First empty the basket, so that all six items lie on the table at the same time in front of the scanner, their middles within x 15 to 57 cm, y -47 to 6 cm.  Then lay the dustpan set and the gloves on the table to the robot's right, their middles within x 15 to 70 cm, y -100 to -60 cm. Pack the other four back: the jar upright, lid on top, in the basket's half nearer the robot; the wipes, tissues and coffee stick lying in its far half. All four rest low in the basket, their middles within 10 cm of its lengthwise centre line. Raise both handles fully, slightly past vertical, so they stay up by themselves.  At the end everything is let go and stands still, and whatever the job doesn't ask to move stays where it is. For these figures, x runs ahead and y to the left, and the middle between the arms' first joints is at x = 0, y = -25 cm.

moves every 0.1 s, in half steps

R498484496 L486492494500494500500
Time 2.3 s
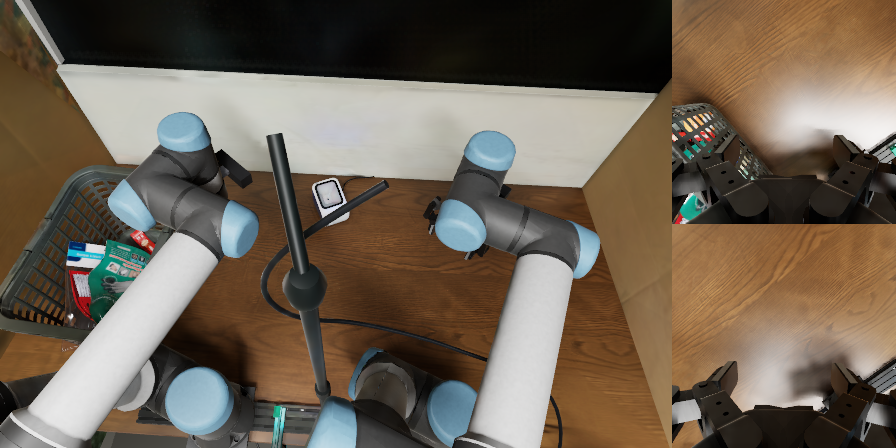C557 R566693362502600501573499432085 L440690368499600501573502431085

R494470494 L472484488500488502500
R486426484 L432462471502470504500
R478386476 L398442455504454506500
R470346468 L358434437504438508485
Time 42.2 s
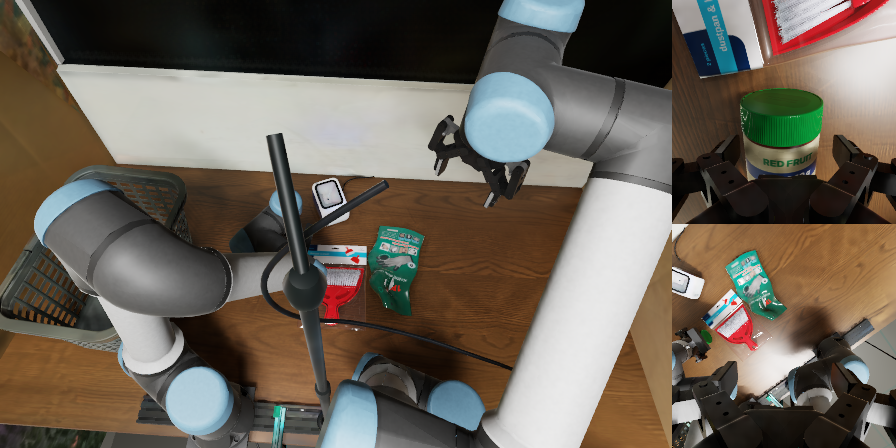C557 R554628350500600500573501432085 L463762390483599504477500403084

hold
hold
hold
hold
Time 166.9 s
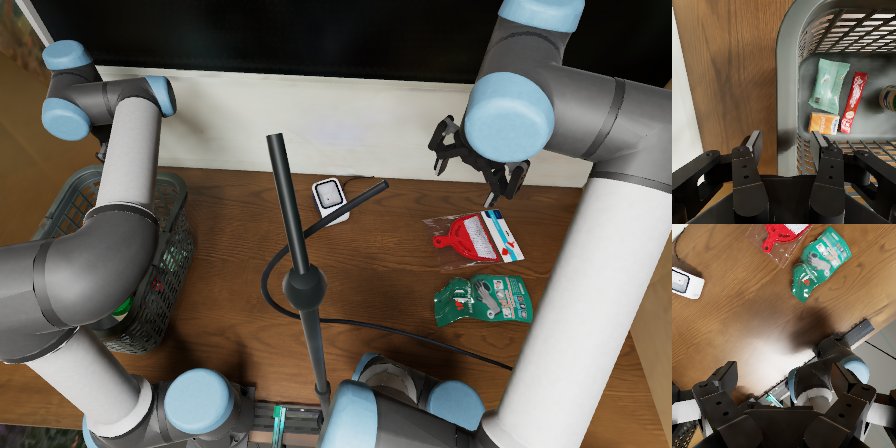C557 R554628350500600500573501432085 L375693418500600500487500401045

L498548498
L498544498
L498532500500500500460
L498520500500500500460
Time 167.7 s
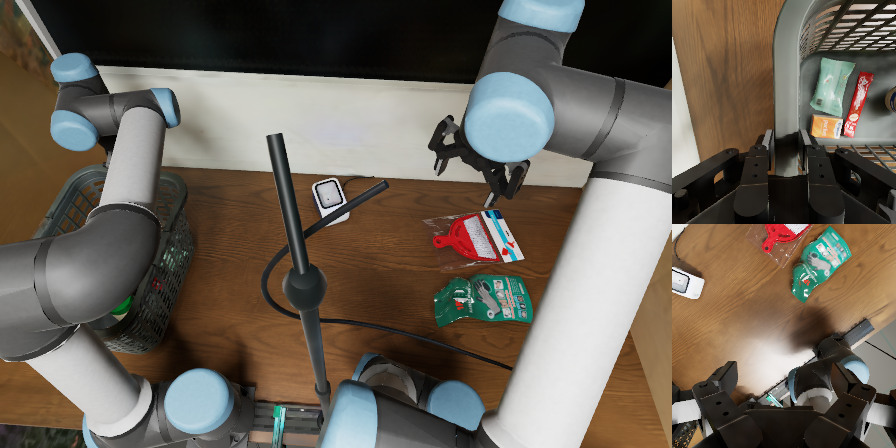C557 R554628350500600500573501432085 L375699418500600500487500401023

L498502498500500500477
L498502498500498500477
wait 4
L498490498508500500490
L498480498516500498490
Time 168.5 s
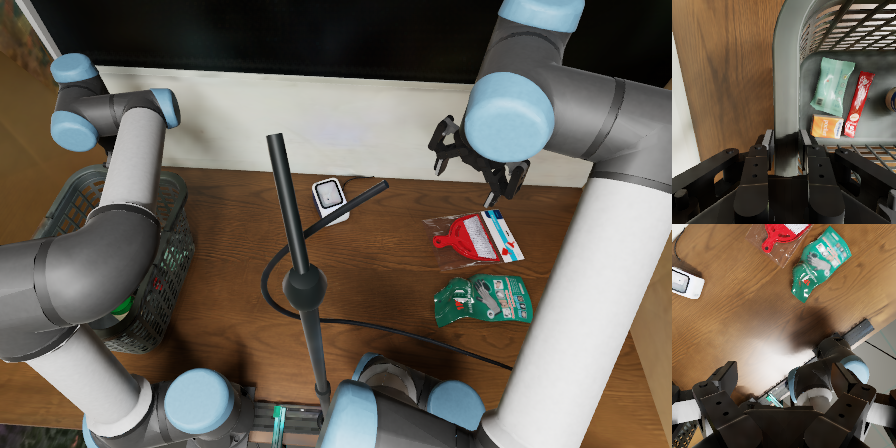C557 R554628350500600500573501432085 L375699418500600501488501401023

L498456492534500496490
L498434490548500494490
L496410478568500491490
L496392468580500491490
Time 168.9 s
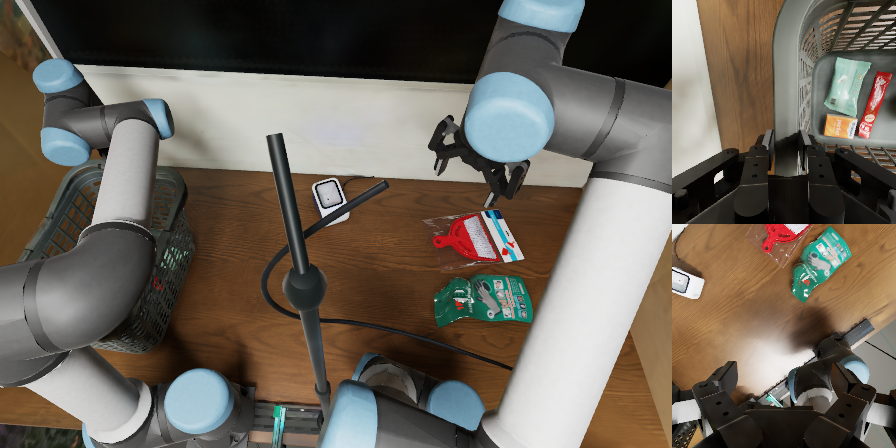C557 R554628350500600500573501432085 L374693418502598519488519403023

L494382454590500489490
L494378442596500489490
L491384428596500489490
L491392418594500489490
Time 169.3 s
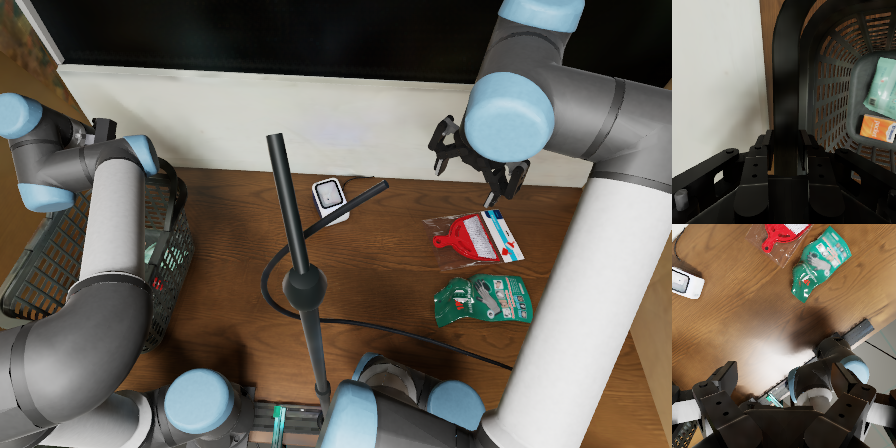C557 R554628350500600500573501432085 L374679412507584554490555417023

L491408418586500491490
L491422420576500491490
L494446438554500494490
L496464458536500496490
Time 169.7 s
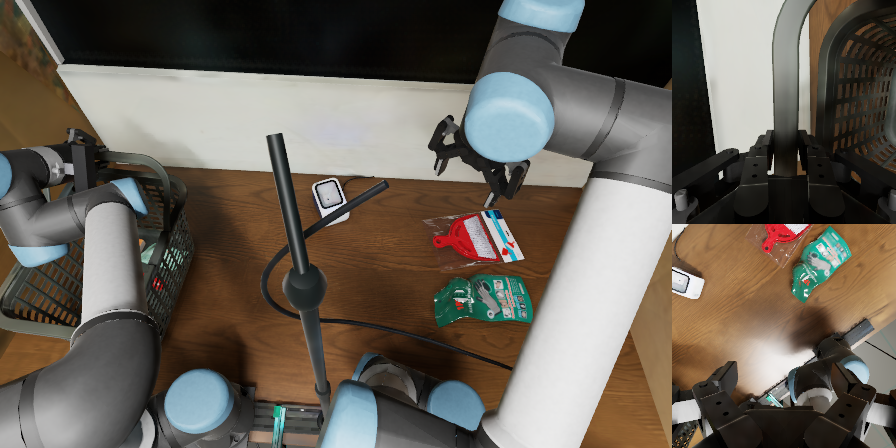C557 R554628350500600500573501432085 L373670404510562578493578438023

L498478474520500498490
L500486486510500500490
L500490492
L500492494
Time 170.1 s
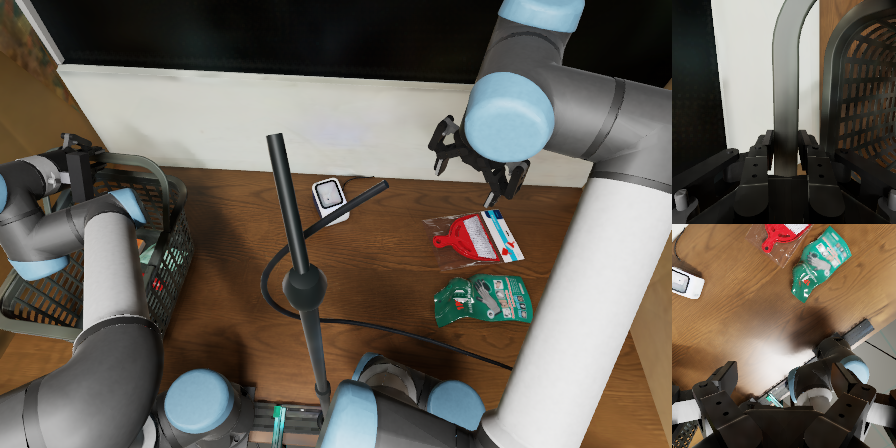C557 R554628350500600500573501432085 L372669401510558581493582443023

L500494496
L500494498
L500496500
hold
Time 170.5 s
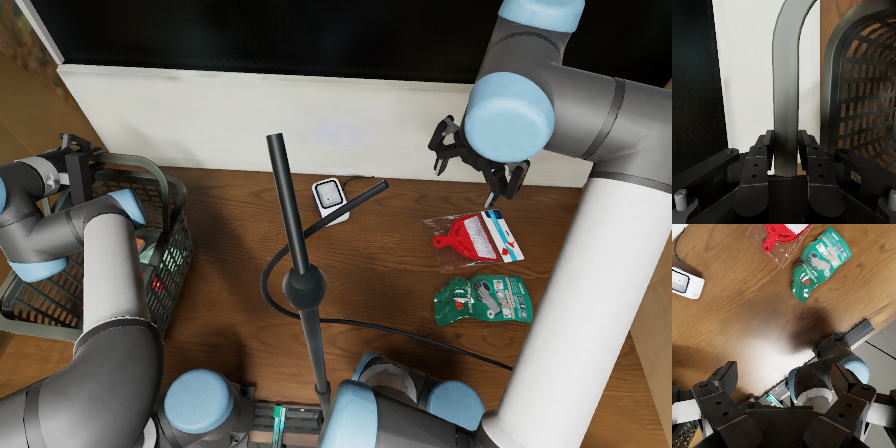C557 R554628350500600500573501432085 L372668401510557581493582443023

hold
hold
L500498502500500500517
L500498502500500500517
L500498502500500500517
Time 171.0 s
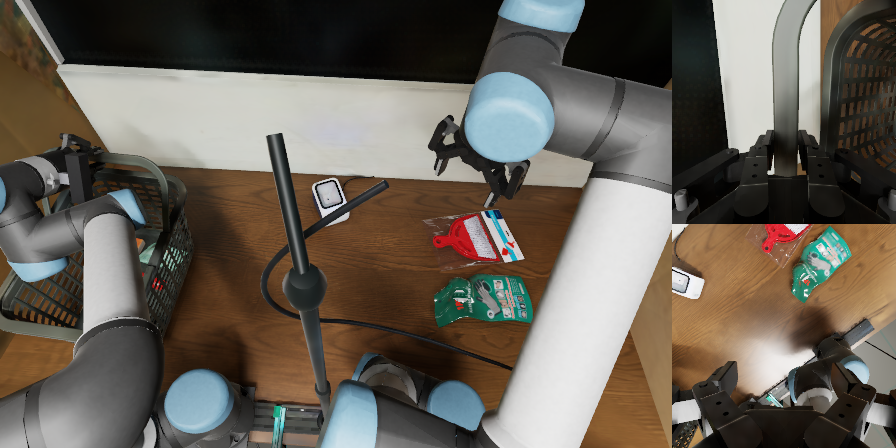C557 R554628350500600500573501432085 L372668401510557581493582443026

L500500502500500500517
L500500502500500500510
hold
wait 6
L500504498488500500500
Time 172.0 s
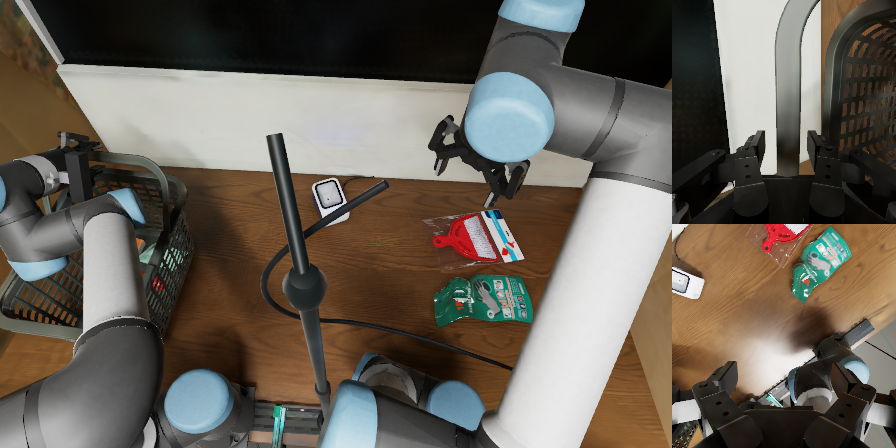C557 R554628350500600500573501432085 L372668401510557581493582443040

L500506498476500502500
L498508498444500506500
L498508498418500511500
L500508496390500513500
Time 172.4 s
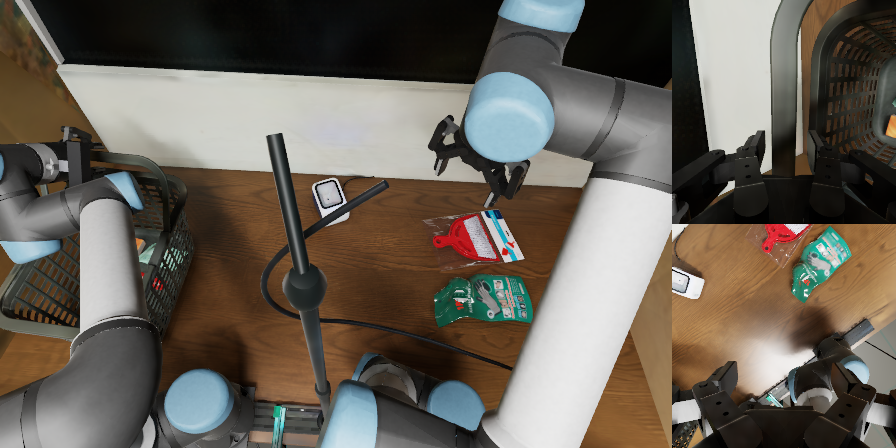C557 R554628350500600500573501432085 L372669402508572569492569428040

L500506492372500517500
L502504488374500515500
L502502486382500515500
L502498486404500513500
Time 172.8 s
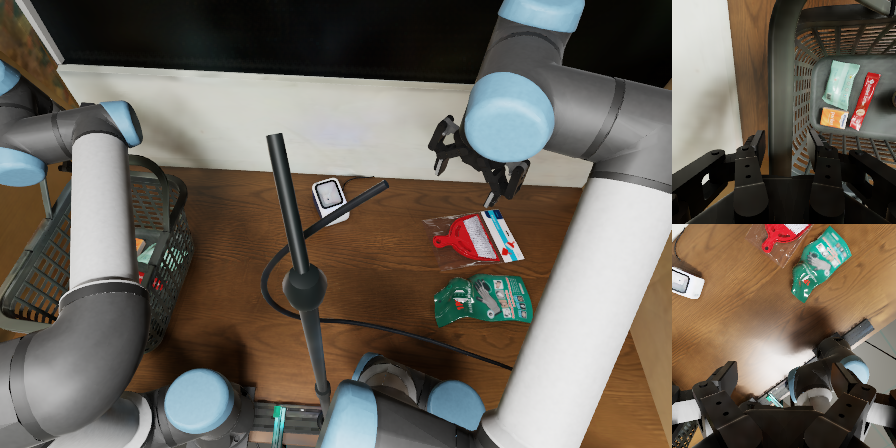C557 R554628350500600500573501432085 L372671402504596526490527404040

L502496488426502511500
L500484474452502506500
L496472460472502504500
L493458434486500502493
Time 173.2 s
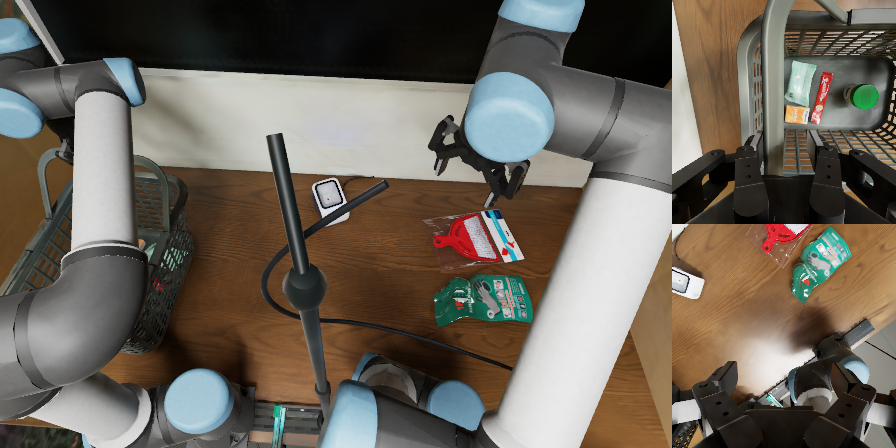C557 R554628350500600500573501432085 L372669399500600502489502401040

L489448412494500502493
L487448394496500500488
L485452380498500500489
L487464380498500500491
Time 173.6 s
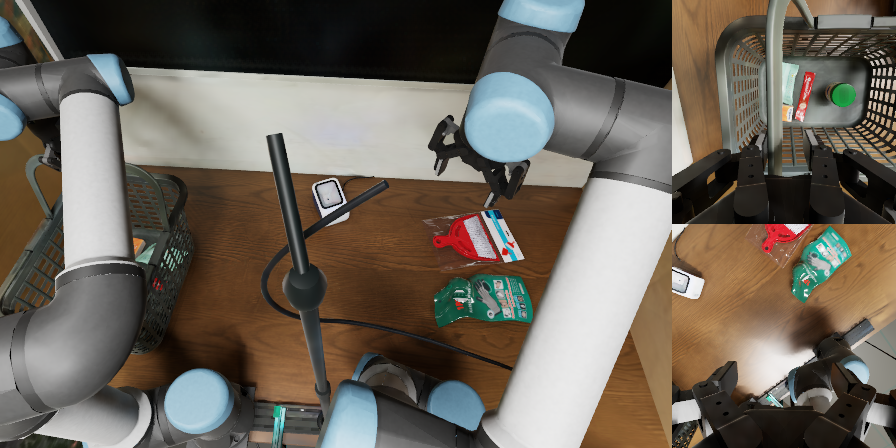C557 R554628350500600500573501432085 L371664388500600500489500401030

L487474384500500500491
L489486400
L491494414
L493500432
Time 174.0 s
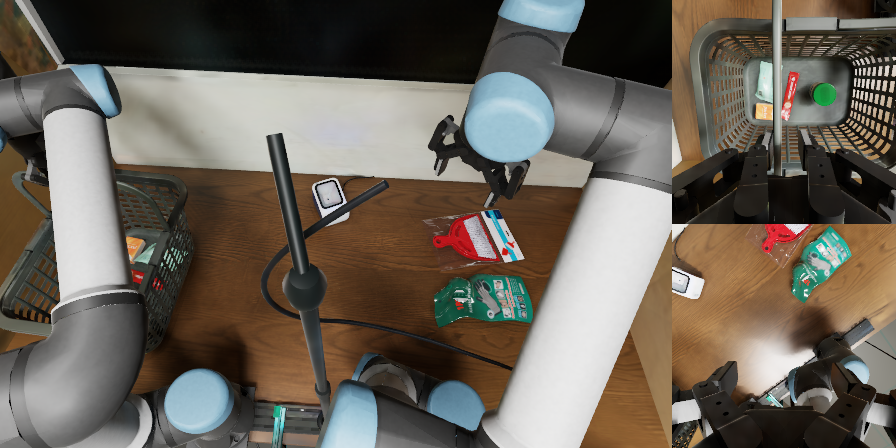C557 R554628350500600500573501432085 L369661376500600500489500401024

L494502446
L496502462
L498502474
L498500482
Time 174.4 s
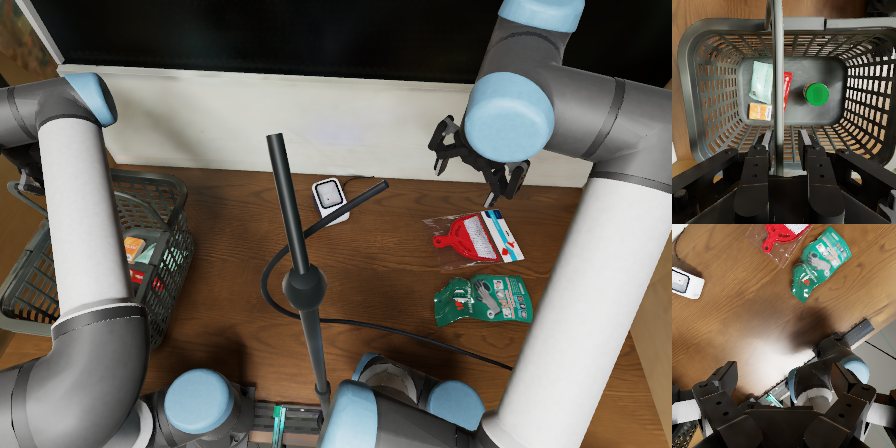C557 R554628350500600500573501432085 L369661372500600501489500401024

L500500488
L500500492
L500500492
L500500494
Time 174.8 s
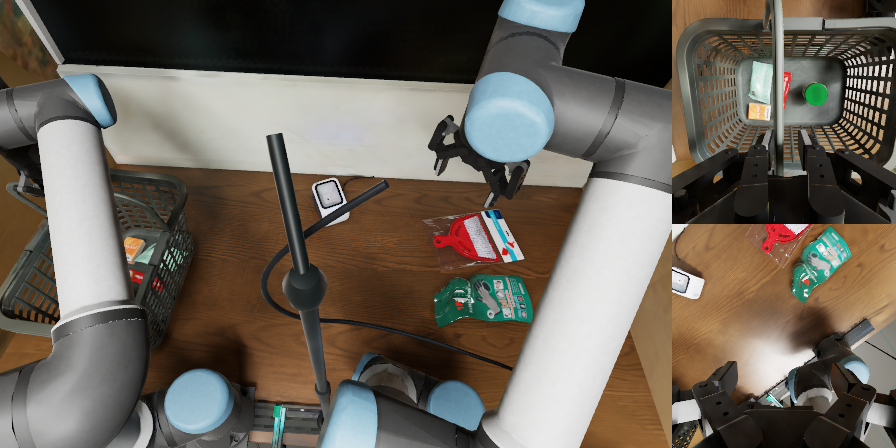C557 R554628350500600500573501432085 L369661371500600501489501401024

L500500496
hold
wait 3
L500486500
L500470500
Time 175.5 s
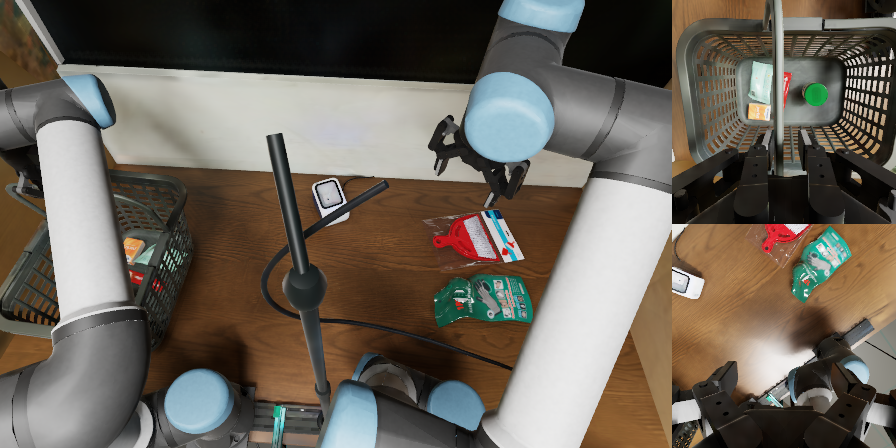C557 R554628350500600500573501432085 L369661370500600500489500401024

L498444496
L494422492
L486426470
L478434448
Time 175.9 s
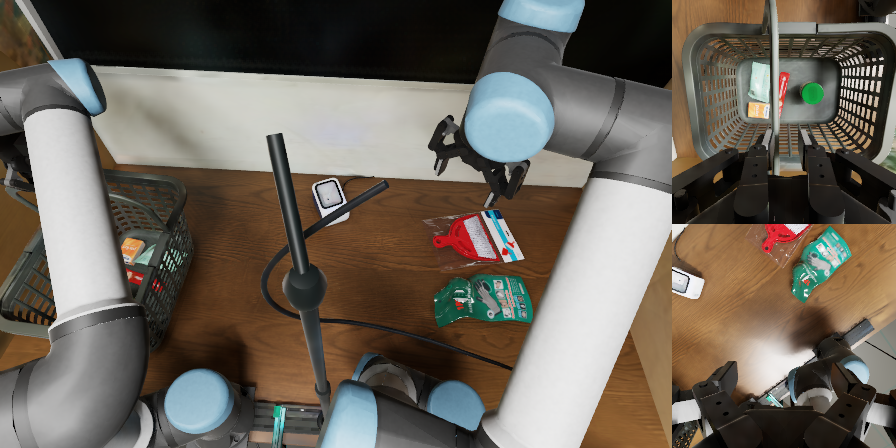C557 R554628350500600500573501432085 L368654368500600500489500401024

L459456404500500500518
L445474368500500500518
L435494339500500500518
L429512319502500500518
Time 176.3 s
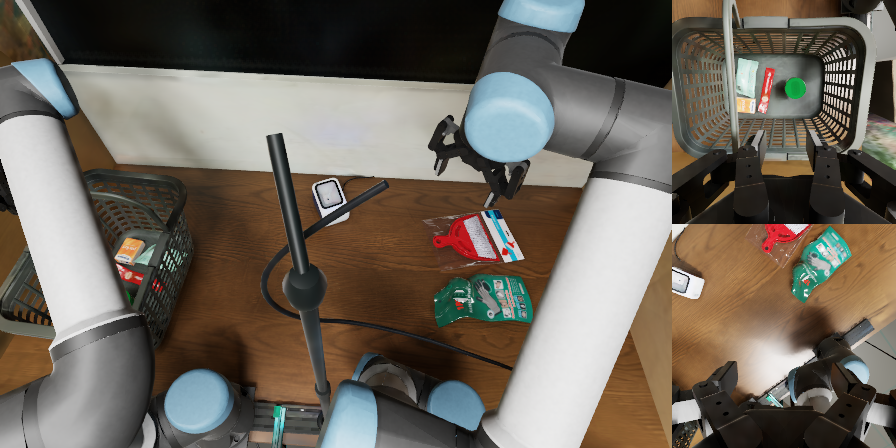C557 R554628350500600500573501432085 L362650354500600500489500401040

L435538321
L441562330
L451600348
L461632364
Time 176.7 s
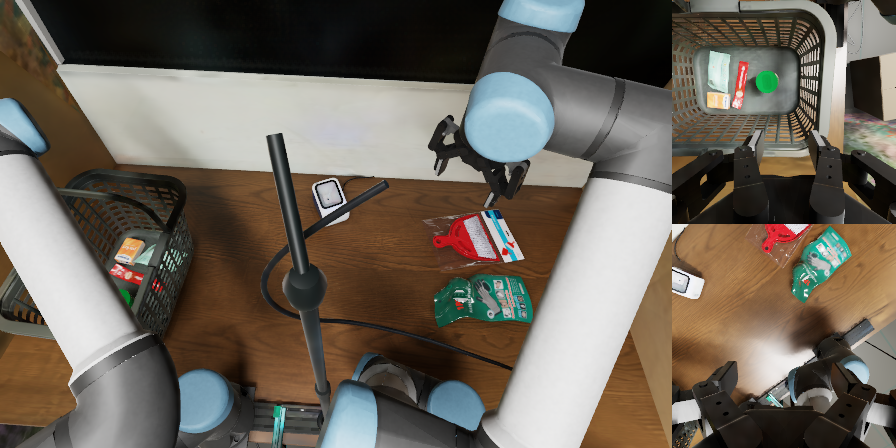C557 R554628350500600500573501432085 L355657333500600500489500401042

L471660386
L479676404
L485668424
L492654438
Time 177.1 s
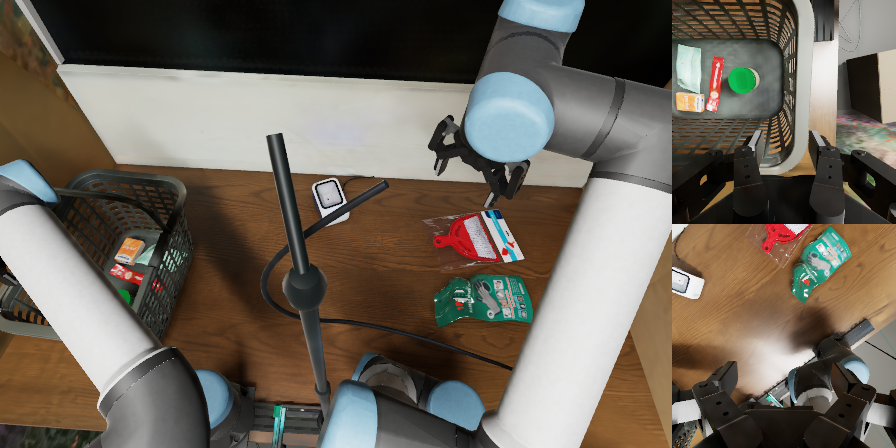C557 R554628350500600500573501432085 L352677321500600500489500401042

L494620454
L496590468
L496558480
L498534490
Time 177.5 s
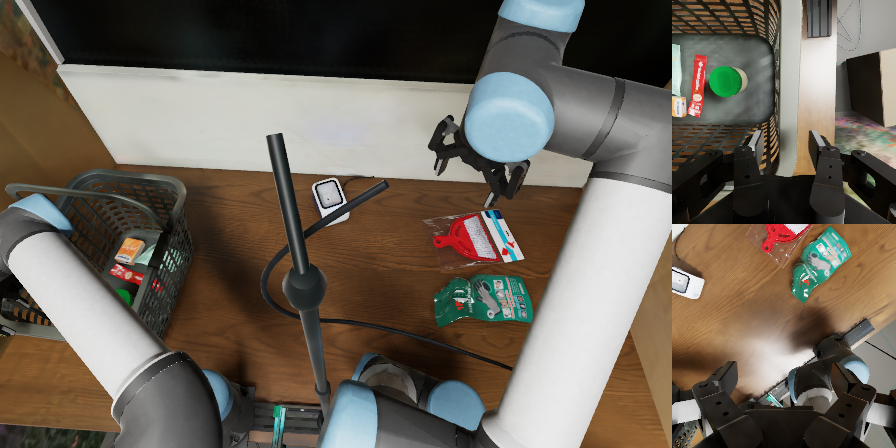C557 R554628350500600500573501432085 L351689316500600500489500401042

L498518496
L498508500
hold
hold
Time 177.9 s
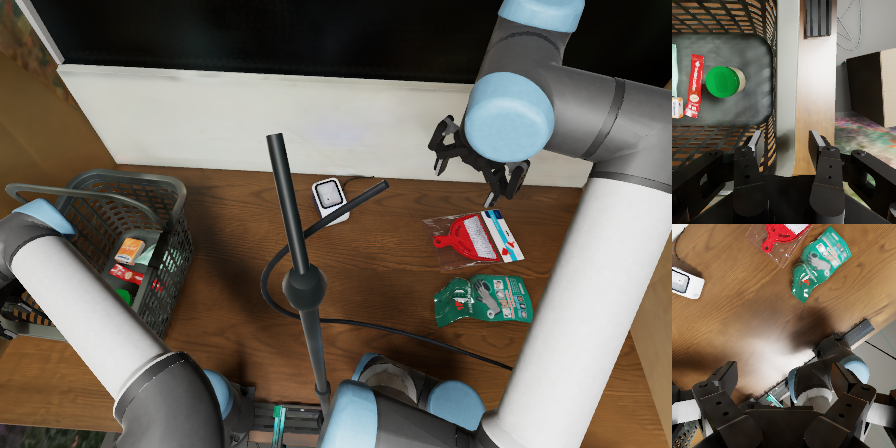C557 R554628350500600500573501432085 L351691315500600500489500401042

L498498504
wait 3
L498512500
L498524500
L498538498
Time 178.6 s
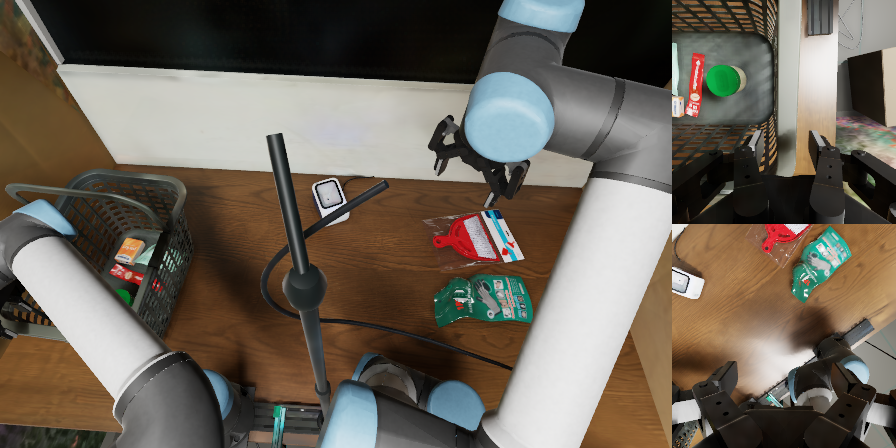C557 R554628350500600500573501432085 L351692315500600501489501401042

L498548496
L500548496
L500546496
L500534496498500500460
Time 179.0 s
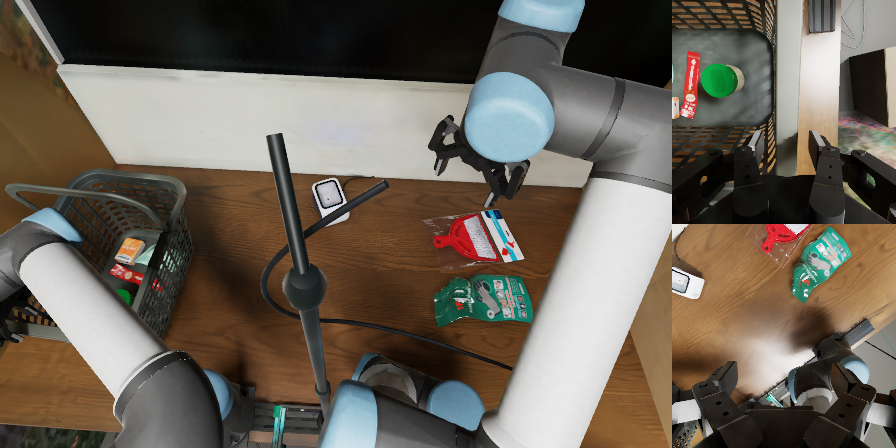C557 R554628350500600500573501432085 L351697315500600501489501401042

L500524498498500500460
L500514498498500500460
L500508498
L500506498498500500473
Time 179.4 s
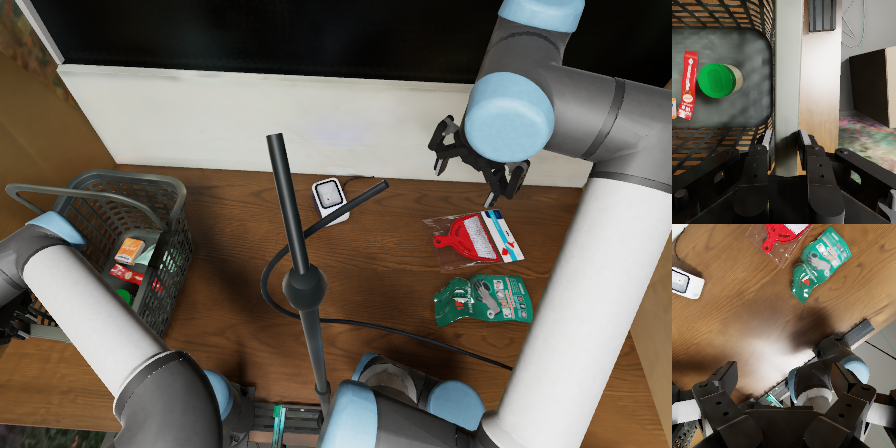C557 R554628350500600500573501432085 L351699315500600501489501401023

L502504498498500500478
L502504498498500500478
L502504498498500500478
L502504498
L502504498
L502504498
L502504498
L502494498490500500490
L502484498482500500490
L502460502466500502490
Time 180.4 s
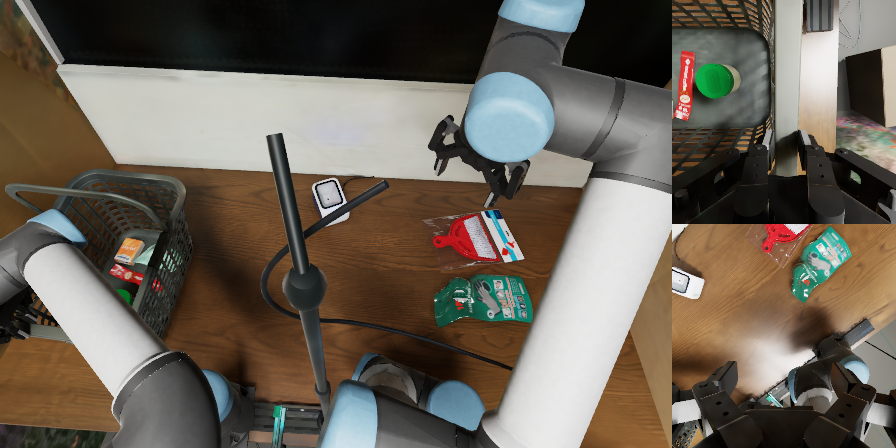C557 R554628350500600500573501432085 L351698315499600497489497401022

L502438508450500504490
L502412518434500507490
L502394530420500509490
L504386544410500511490
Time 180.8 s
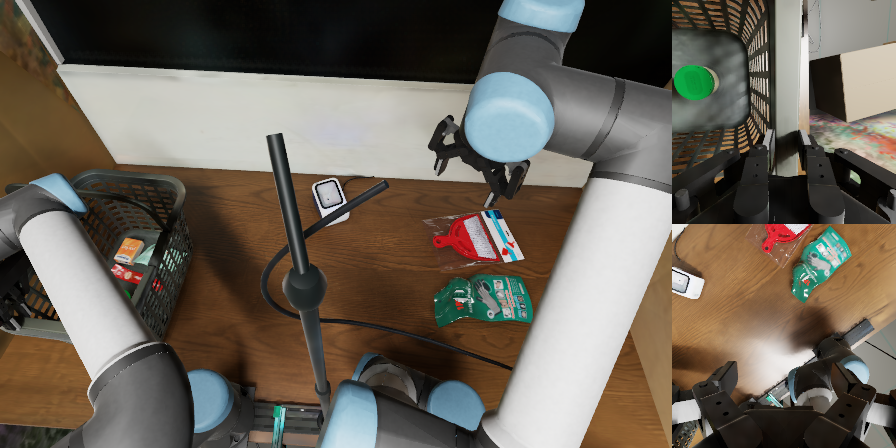C557 R554628350500600500573501432085 L351689317498596473489473404022

L504380556404502513490
L507386568404502513490
L507392576406502515490
L507408576414502513490
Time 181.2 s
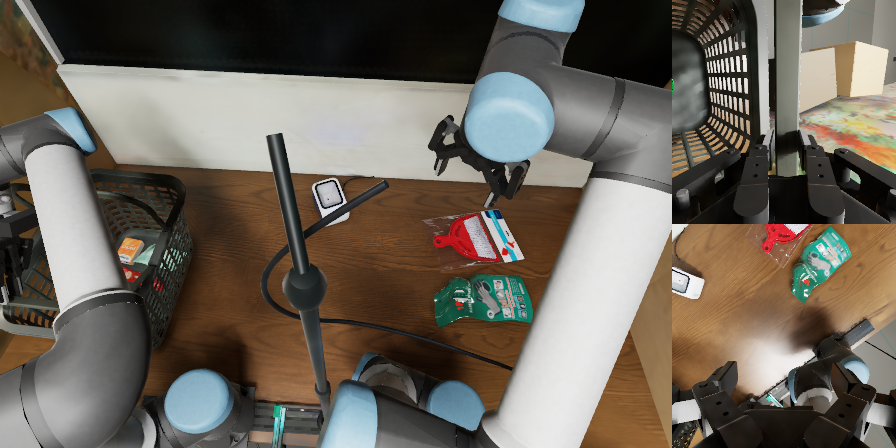C557 R554628350500600500573501432085 L352676324494578438491438422022

L507422576424502511490
L504446556446502508490
L502464538464502506490
L500480522480502504490
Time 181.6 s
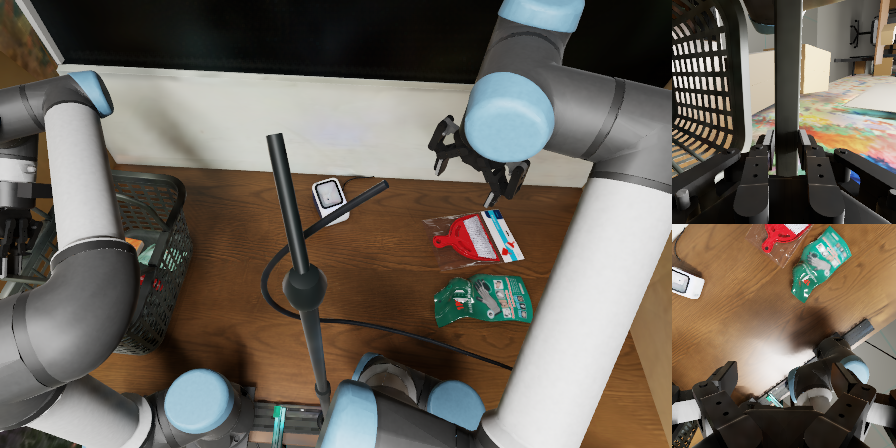C557 R554628350500600500573501432085 L353669331492560420493420441022

L500488512490502502490
L498494506
L498496504
hold
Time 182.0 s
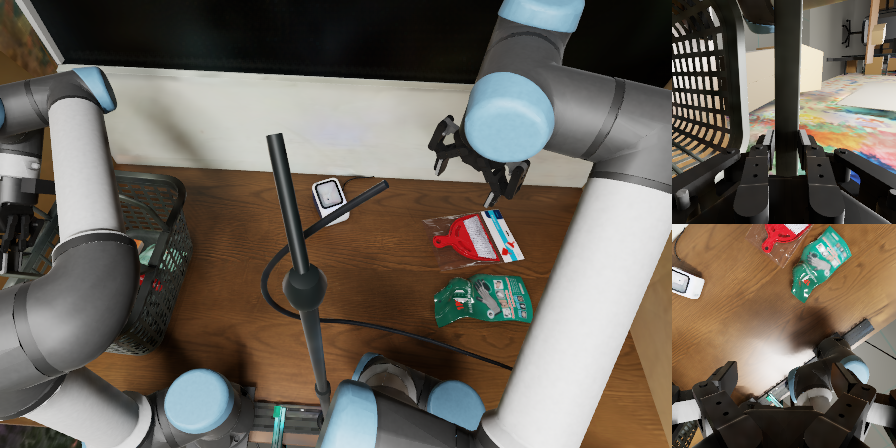C557 R554628350500600500573501432085 L353668332491557418494418443022

hold
hold
hold
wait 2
L502500498500500500518
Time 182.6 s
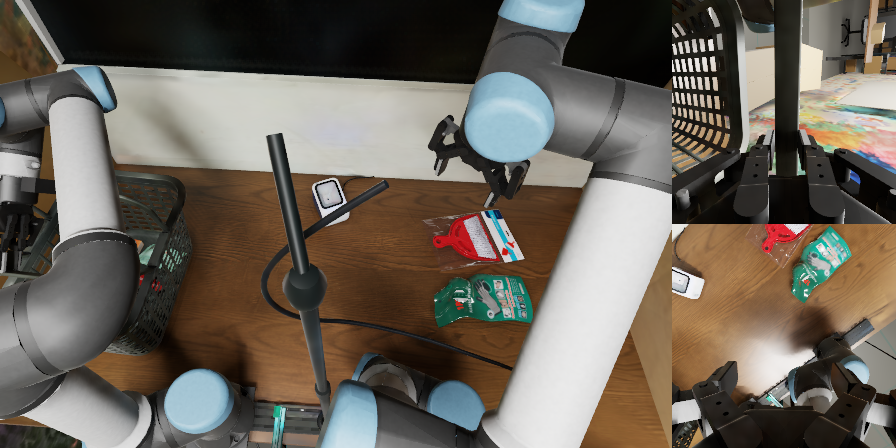C557 R554628350500600500573501432085 L353668333491557418494418444022

L502500498500500500518
L502500498500500500518
L500500498500500500518
L500500498500500500511
